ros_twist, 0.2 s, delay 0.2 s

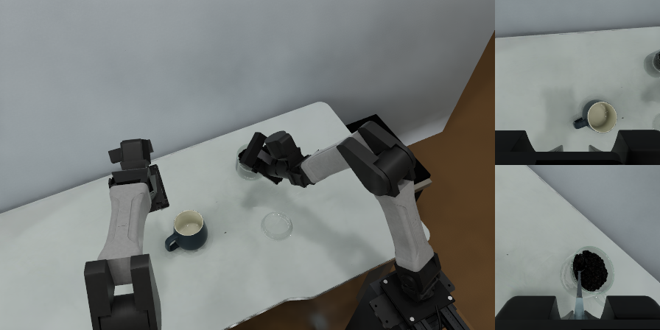R 493 -197 99, 74 16 -65, 50 -78 38, 12. L 431 150 235, 49 -13 -86, -16 -99 6, 34. Camera -173 213 1175, 53 -27 -80, -46 -89 0

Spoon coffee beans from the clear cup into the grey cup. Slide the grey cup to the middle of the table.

right_twist: {linear: {x: -0.002, y: 0.012, z: -0.001}, angular: {x: 0.26, y: 0.04, z: -0.18}}
right_gripper: {position: 0.000}
left_twist: {linear: {x: -0.006, y: 0.067, z: 0.057}, angular: {x: 0.04, y: -0.11, z: -0.04}}
left_gripper: {position: 0.035}
